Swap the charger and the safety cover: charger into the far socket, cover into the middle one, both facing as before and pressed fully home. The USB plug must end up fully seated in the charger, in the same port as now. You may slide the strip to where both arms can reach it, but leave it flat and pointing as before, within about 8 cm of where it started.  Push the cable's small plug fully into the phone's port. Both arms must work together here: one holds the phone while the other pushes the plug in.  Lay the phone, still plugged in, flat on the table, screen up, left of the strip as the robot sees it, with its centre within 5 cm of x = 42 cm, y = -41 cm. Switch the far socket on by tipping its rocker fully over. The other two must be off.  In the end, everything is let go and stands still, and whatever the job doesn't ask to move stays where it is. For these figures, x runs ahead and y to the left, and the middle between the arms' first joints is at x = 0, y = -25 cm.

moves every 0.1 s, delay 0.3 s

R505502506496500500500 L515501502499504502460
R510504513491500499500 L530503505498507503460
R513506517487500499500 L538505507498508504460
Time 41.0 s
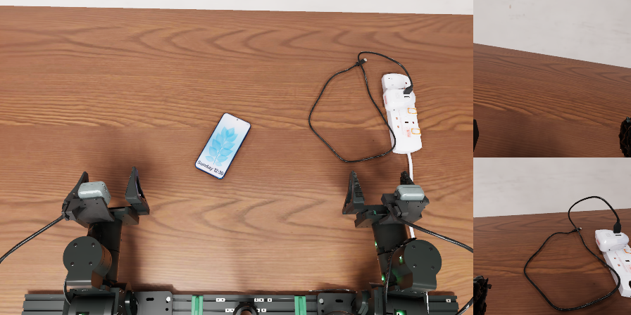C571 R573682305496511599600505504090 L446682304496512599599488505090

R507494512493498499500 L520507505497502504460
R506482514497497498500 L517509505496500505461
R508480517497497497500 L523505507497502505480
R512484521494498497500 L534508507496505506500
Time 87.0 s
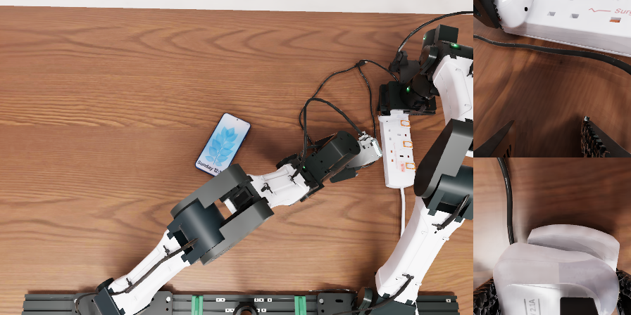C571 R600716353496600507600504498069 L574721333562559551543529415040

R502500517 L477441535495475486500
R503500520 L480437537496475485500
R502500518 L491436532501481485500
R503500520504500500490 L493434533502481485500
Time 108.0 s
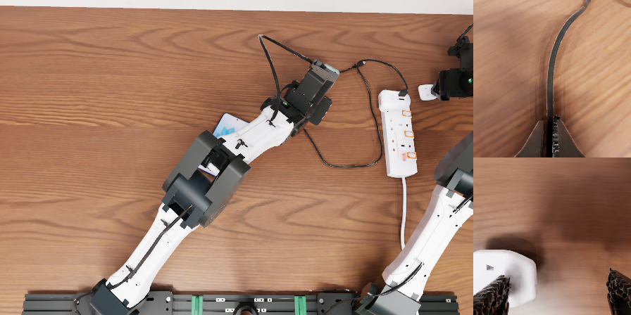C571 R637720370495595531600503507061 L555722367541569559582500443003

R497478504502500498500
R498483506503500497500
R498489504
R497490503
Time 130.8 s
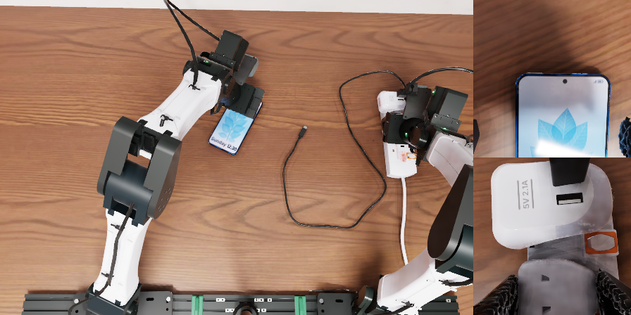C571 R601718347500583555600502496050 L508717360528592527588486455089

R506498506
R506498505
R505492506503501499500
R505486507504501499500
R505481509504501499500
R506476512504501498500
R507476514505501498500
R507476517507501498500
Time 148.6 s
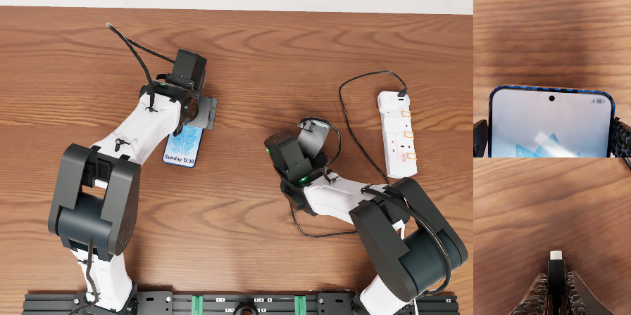C571 R547721333524568569594501467010 L480713349506593536599500484076

R498487473504478499491 L530503498501495500490
R499488480504483499491 L533504498501493500490
R500488482505484499491 L539507496500492500490
R500488481505484500491 L537513495498489501490
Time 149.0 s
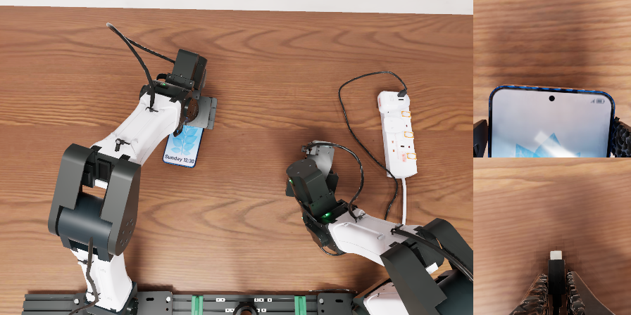C571 R548720321505568573600502492010 L481713349506593537599500485076

R501489482505485500491 L532515495498488502490
R498492490505488500491 L535514496499488502490
R498498496504491500491 L536512496500487502490
R499499500504494500491 L533511497501488502490
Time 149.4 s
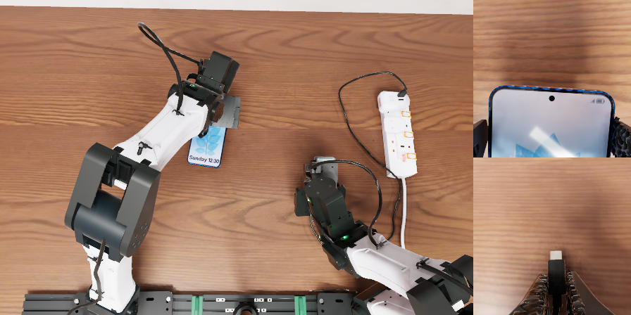C571 R548719311490567573599503511010 L496712349505592538599499489076

R500503503503496499491 L535512496501488501490
R500505505502498499491 L536513496500487502490
R501504506 L533513497500488502490
R503500505 L535513497501488502490
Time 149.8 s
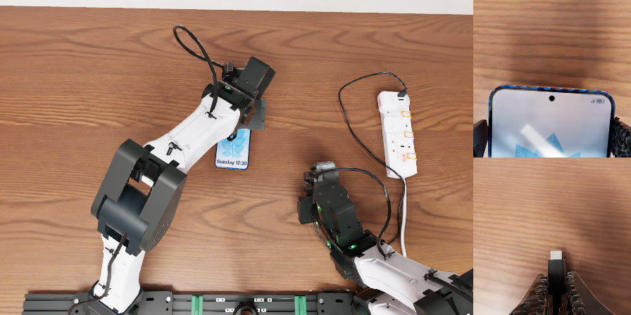C571 R547720310482566573598504520010 L509712348502592539600499497076

R503495505503502499491 L536513497502488502490
R502493505504502499491 L533512498502488502490
R502493505504502499491 L532515499501489502490
R502493505504502499491 L530518503501489502490
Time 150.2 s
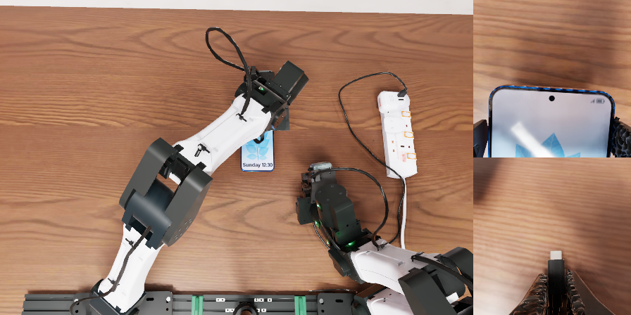C571 R547723310481567572597503522010 L520713347499592539600500504076

R502492505504502499491 L525520507501491502490
R503493504504502499491 L520522507500492502490
R502493504503502500491 L516523507499494502490
R502495503 L516523508499494502490
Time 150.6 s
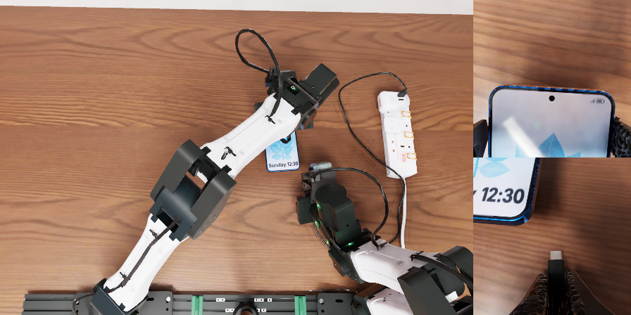C571 R547723311482567572598503522010 L532714348496592539599500512076

R501497501 L512523505500496503490
L509523501500497502490
L504522497500498503490
L502520496500498503490
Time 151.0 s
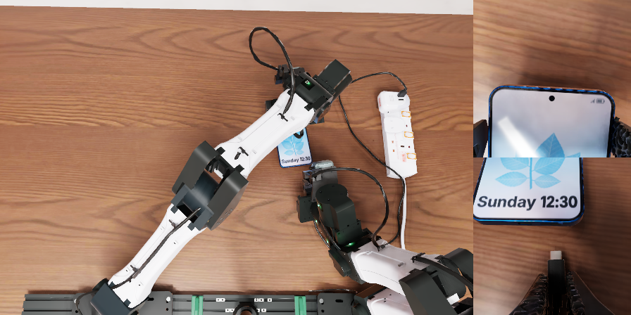C571 R547722312483565574598502521010 L537717351494592538599499517076

L502520496500498503490
L501522496500498503490
L501522495499499504490
L500522494499499504490
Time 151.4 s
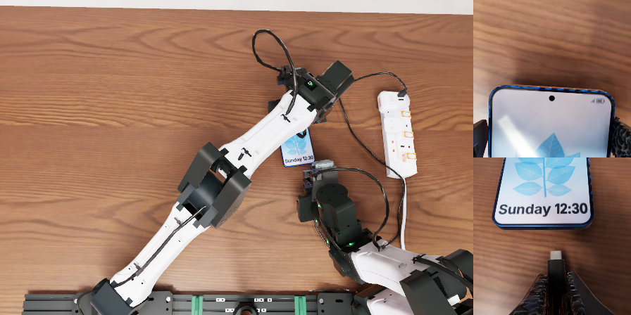C571 R547721312483565574598502520010 L539719352494592538598499518076

L498525492498499505490
L498526491497499505490
L497528490497499506490
L497530490496499506490
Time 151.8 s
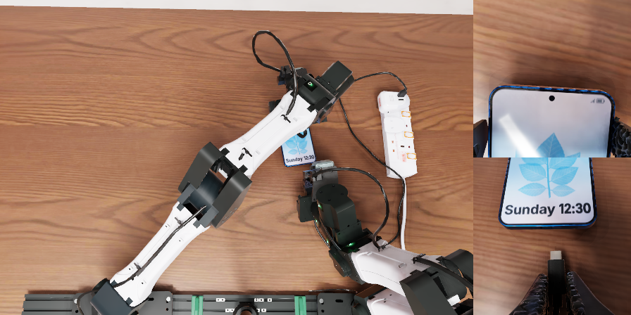C571 R547721312483565574598502520010 L539720353495592538598498518076

L496531489496499506490
L497530489496499506490
L498525490497499505490
L498523490497499505490
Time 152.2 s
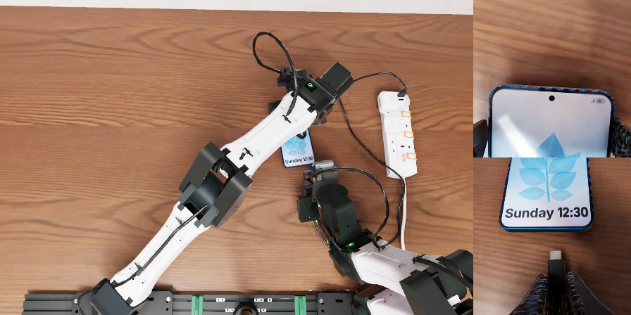C571 R547722312483565574598502520010 L538722352493593537598500518076

L498523491497499505490
L498523491497499505490
L500522492498499504490
L500521492498499504490
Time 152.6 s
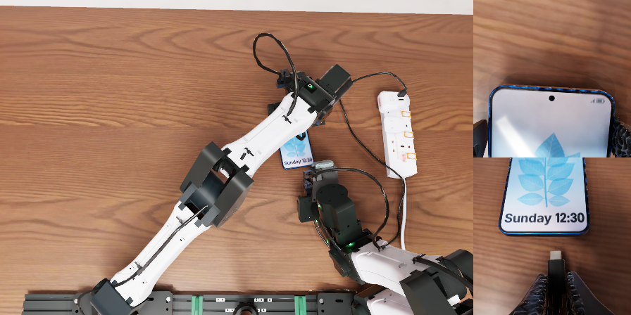C571 R547722312483565574598502520010 L538723352493593536598501518076

L499521492498499504490
L499521493498499504490
L498520493497500503490
L498520493497500503490
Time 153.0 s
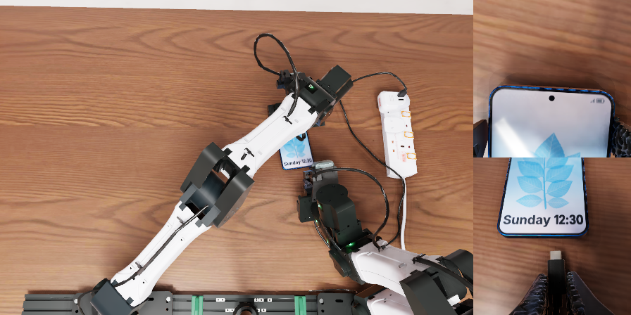C571 R547722312483565574598502520010 L538723352492593536598501518076

L497521493496500503490
L497521493496500503490
R498501502500501500491 L497520493496500503490
R496502504500502500491 L497520493496500503490
R497502505500503500491 L497520493496500503490
R496502507500504499491 L497520493496500502490
R495500511501505499491 L497520493496500502490
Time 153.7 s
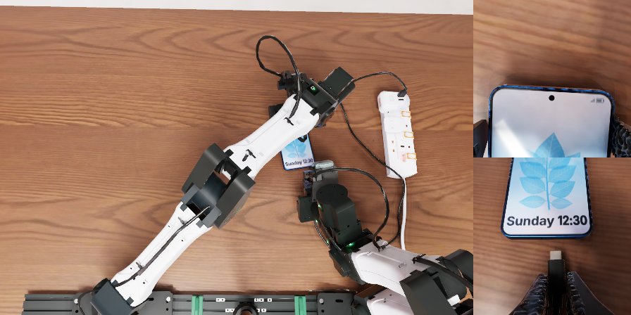C571 R547722312483565574598503520010 L539723351491592537598502519076

R495498513502505499491 L497520493496501503490
R497497511502504500491 L497520493496501503490
R498497508502503500491 L497520493496501503490
R498497508502503499491 L497520493496501503490
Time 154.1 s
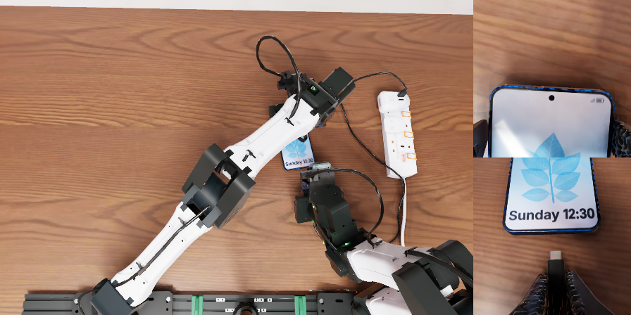C571 R546723312485566574598502518010 L539723351491592537598502519076

R498497508 L497520493496501503490
R499497508 L497520493496501503490
R499497506 L497520493496501503490
R499497505 L497520493496501502490
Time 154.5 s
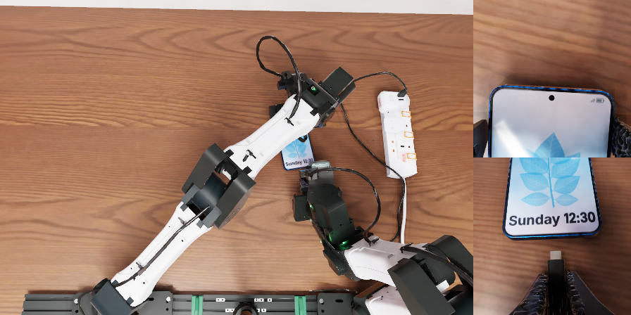C571 R546723312486565574599502516010 L539723351491592538598502519076

R499497504 L497520493496501502490
R499498502 L496520493496501503490
L495520491495500503490
L495520492495500503490
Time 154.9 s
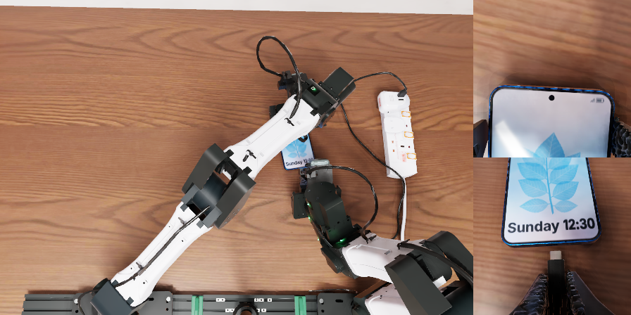C571 R546723314488565575599501515010 L539723352491592538598501519076

L495520492495501503490
L495519492495501503490
R500502500 L495519492495501503490
R500503500 L495520492495501503490
R499504501 L495520492495501503490
R499504501 L495520492495501503490
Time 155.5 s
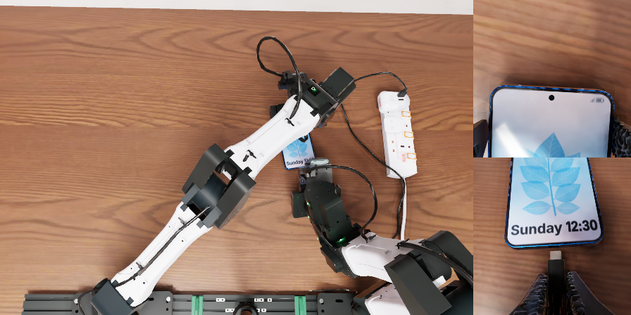C571 R546723314488564576599501515010 L539723352492592538598501519076

R498502503 L495519492495501503490
R497501504 L495519492495501503490
R496499505500499501491 L497520489494501503490
R495497506501499502491 L499521486493502503490
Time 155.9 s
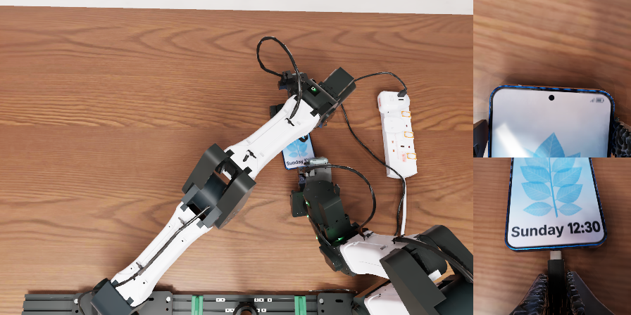C571 R545723315488564576599501515010 L539723352492592538598501519076

R494495508501499502491 L502522483493503502490
R492493510502498503491 L505522481492503501490
R491491511503498503491 L505523479491504502490
R490490512503498504491 L507524476490504501490
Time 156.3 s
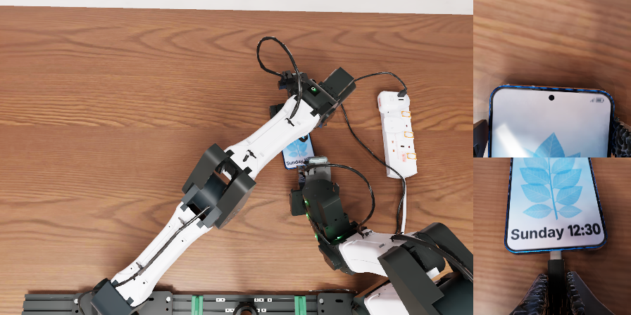C571 R545723315489564576599501514010 L539723352491592539598501520076

R490489512504498504491 L509524476490504500490
R489487514504498504491 L511524474489505500490
R488486515505498505491 L512525471489505500490
R488485515505498505491 L514525471489505499490
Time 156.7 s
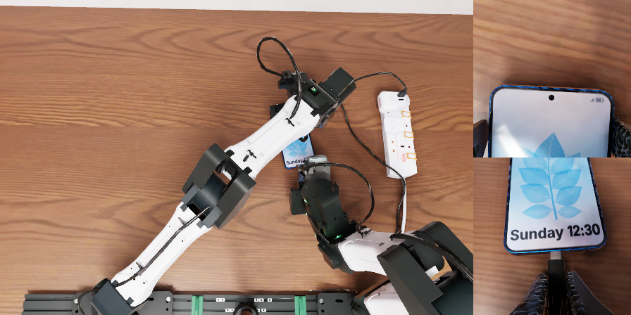C571 R545723316489564576599500514010 L539723352491591540598501520076

R488485514505498505491 L513525471489505499490
R489485514505498505491 L513525471488505500490
R489485513505498505491 L512526470488505500490
R489485513505498505491 L513525471489505499490
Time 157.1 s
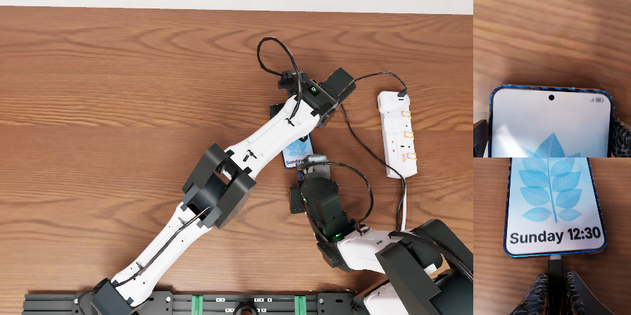C571 R545723317490564576599500513010 L539723352491591540598502520076

R489485512505498505491 L513525471489505499490
R490486512504498505491 L512526470488505499490
R490486511504498505491 L512526470488505499490
R489486511504498504491 L512526470488505499490
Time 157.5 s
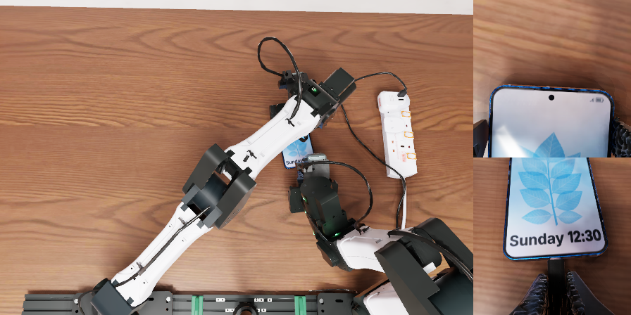C571 R545723317490564576599500513010 L539723352490591540598502519076

R494493505502499502491 L510521475490504499490
R500500500499500500491 L509517480492503499490
R501500500500500500529 L507513484493502499490
R500499501500500500529 L505508489495501499490
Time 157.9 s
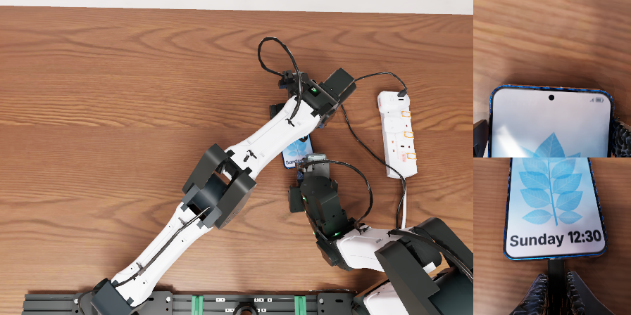C571 R545723317489564576599501513010 L539723353490591540598502519076

R501502498499500499518 L504504494497501499490
R509513487495501496500 L503499500500501500490
R511516485494501496500 L503499499
R512516485494501496500 L503500498
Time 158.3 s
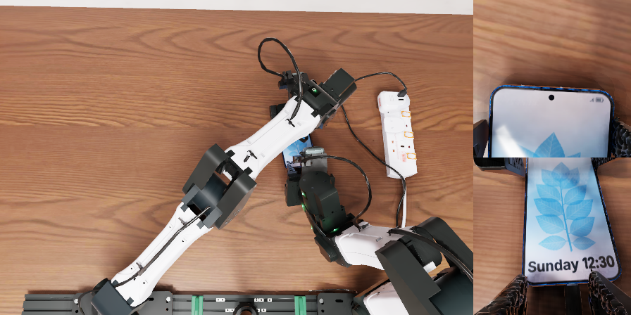C571 R542720321486560579599504515038 L539723352490591540598502520076

R511515486494501496500 L503500498499502499515
R509513487495501497500 L503500498499502499515
R507508491497501498500 L503501498498502499513
R504504495 L502500498
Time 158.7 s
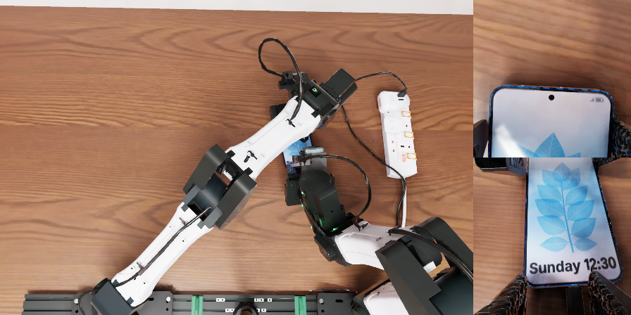C571 R542721320486562577599503515038 L539723352490591540598502520077

R503501498 L502500498
R502501499 L502500498
R501491496501500500500 L502500499
R500482493
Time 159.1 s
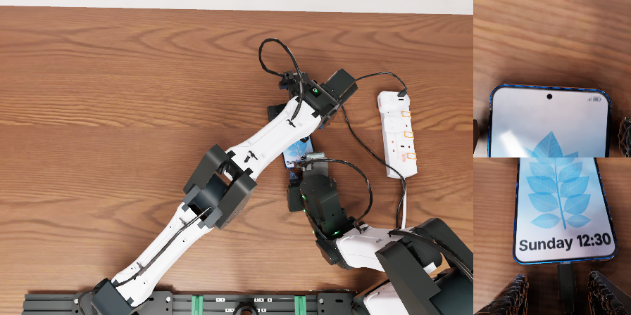C571 R544723317487564576599502515038 L539723352490591541598502520089

R500473493
R500469495503500501500
R504467497503500501500 L500498500501500495500
R506463499504501501500 L500496501502500490500
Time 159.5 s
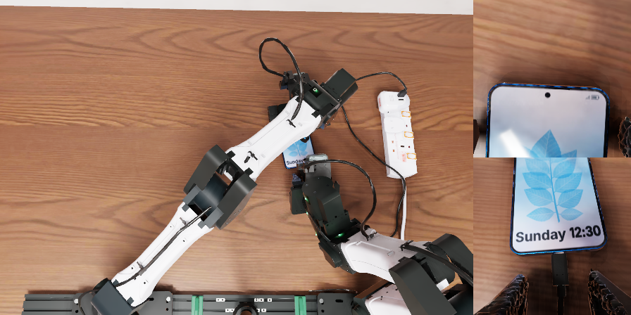C571 R545720315489566575599501514038 L540723352491591540598502519089

R509457502505503501500 L497494498502500487500
R512451505505504501500 L499494496501500483500
R515448507506505501500 L496491493499499485500
R516447507506505501500 L493490490497499488500
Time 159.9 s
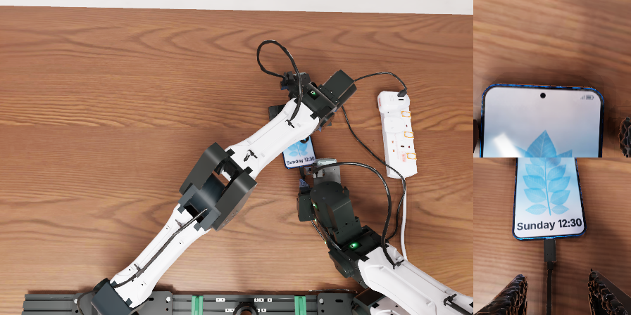C571 R548713310490567573599500514038 L541723353496590543598496517090

R509460508505502500500 L491487487496498492500
R502473510505500500500 L488483484496498495500
R498484509503499500500 L484477484498499497500
R498489507 L479470484501499499500
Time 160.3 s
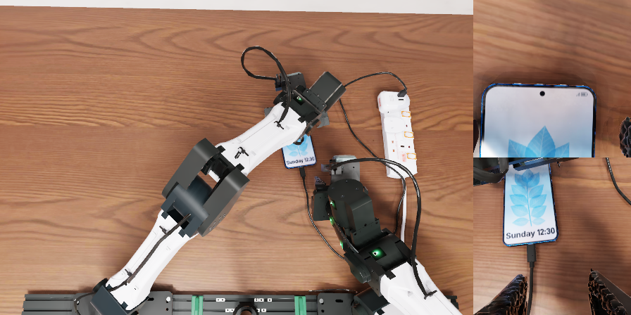C571 R554700308495566575600501507038 L541721351509589545597483515090

R498488507 L473463484504502502500
R498488507 L469455485508505505500
R497490506 L470449490511507505500
R498496503 L469443494513509506500
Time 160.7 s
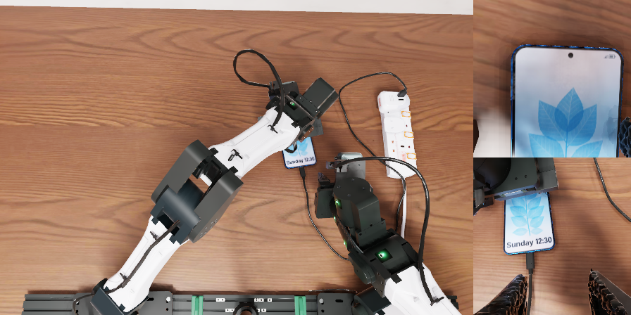C571 R555698309495564576600501506038 L535722343508592538598486514090

R498499501 L468444495514509507500
L468449495514508508500
L475458500512505506500
L477461501512504505500
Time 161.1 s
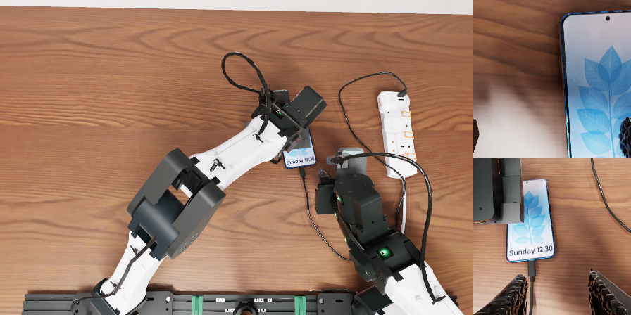C571 R554696310494563577600500507038 L528715337506592538600492504090

L477464500511503505500
L477464500511502504500
L481463502511501503500
L482465503511500502500
